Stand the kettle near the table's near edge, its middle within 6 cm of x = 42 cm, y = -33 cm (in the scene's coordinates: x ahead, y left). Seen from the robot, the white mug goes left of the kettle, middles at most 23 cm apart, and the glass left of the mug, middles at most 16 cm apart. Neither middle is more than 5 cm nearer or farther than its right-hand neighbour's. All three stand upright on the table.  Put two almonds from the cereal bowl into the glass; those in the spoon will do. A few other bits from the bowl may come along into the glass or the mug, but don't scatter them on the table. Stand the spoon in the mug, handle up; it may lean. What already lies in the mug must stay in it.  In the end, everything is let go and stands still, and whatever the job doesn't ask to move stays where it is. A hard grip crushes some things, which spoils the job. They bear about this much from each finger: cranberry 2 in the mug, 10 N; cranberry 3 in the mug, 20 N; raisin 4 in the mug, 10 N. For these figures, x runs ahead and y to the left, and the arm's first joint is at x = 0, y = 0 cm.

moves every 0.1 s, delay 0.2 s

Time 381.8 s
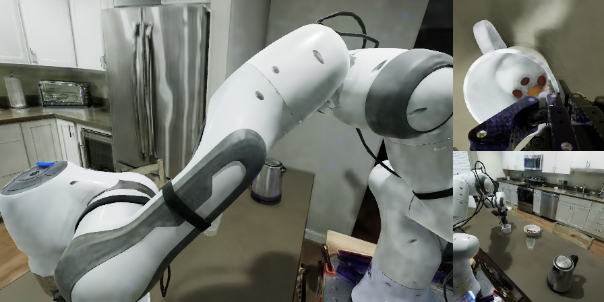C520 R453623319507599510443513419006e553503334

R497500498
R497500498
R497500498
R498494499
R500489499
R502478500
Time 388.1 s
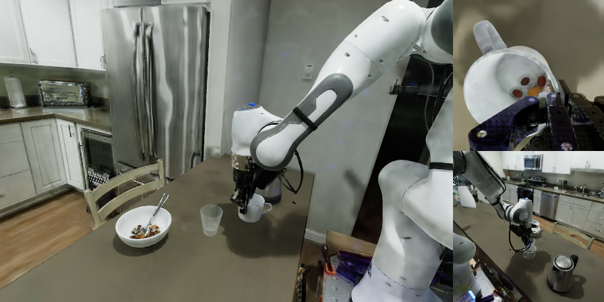C520 R525611409507600506442509419006e603475360

R494521525503498501493
R494521524503499501493
R493518523503499502493
R493514521503499502493
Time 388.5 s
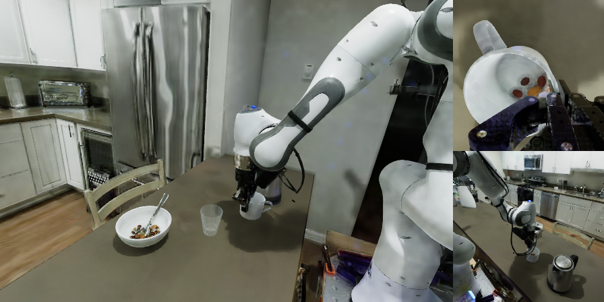C520 R527615414507600507442509419006e600475361

R492509517503499502493
R491508514502499502493
R490508511502499502493
R490510511502499502493
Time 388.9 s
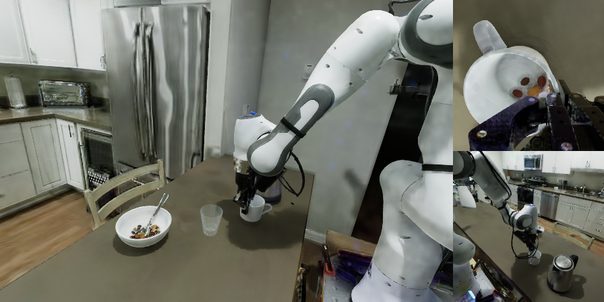C520 R527619417507599507442510419006e595476362

R491511510503499502493
R491510510503499502493
R491507510503499502493
R491505509503499502493
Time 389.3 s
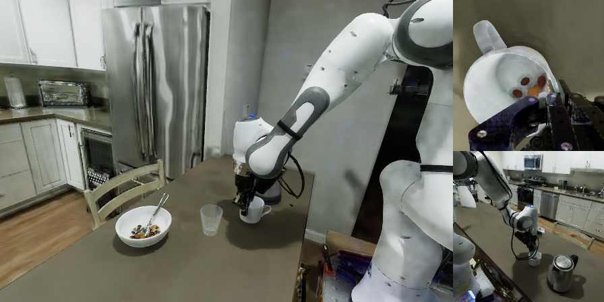C520 R527621418508599507442510419006e593477363

R490502508502499503493
R490501508502499503494
R490501508502499503493
R491501508503499502493
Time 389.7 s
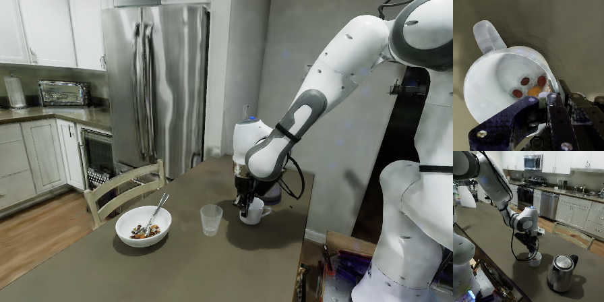C520 R527622418508599507442510419006e591478363

R491501508503499502493
R491501508503499502493
R491501508503499502493
R491501508503499502493
R491501508503499502493
R492501507
R495501505
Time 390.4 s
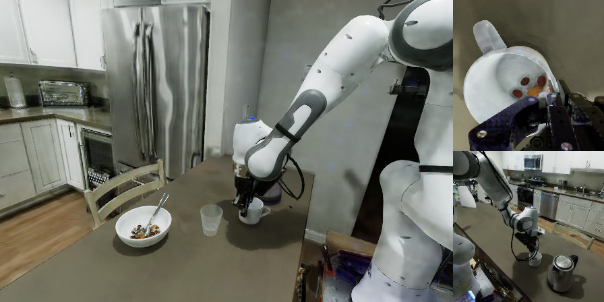C520 R527622419507600507442510419006e591478363

R497501503
R499500502
R499499502
R499499502
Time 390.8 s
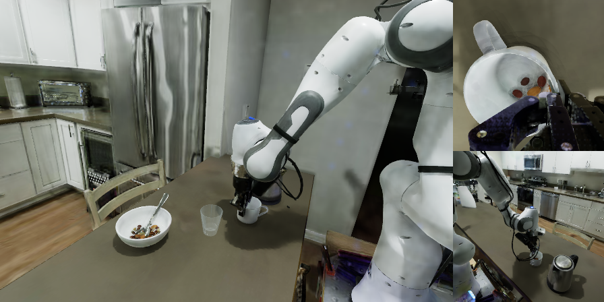C520 R525623420506599509443510419006e590478363

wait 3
R500499501500500500531
R500499501500500500531
R500499501500500500529
R502499499500500500520
